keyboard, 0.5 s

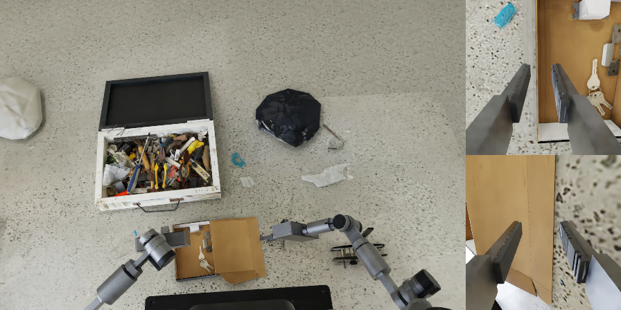R 106 1387 373, -71 70 2, 70 71 9, 33. L -228 1339 340, 5 98 18, 99 -8 13, 19. Camera 1428, -1 89 46, 100 1 0

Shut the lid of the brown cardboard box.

R> x1 L> d2 f27 x1
